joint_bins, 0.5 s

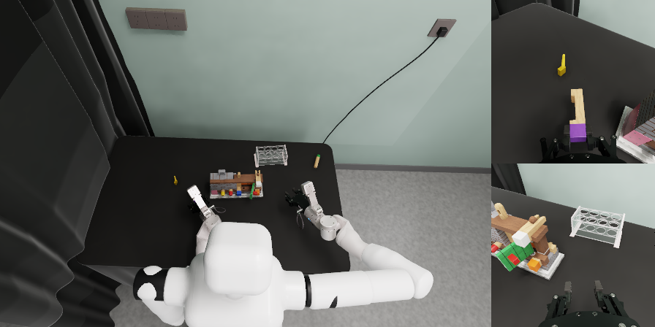R joints 78 83 -114 -118 73 -7 -10, 453 -229 141, 78 46 -42, 50 -86 0, 33. L joints 7 -2 26 -111 -27 24 70, 427 204 75, 70 46 -54, 60 -80 9, 21. Camera -137 -11 1309, 53 0 -85, 3 -100 3

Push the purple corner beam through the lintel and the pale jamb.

128 128 128 128 128 128 128 118 127 124 106 74 66 163 113 0
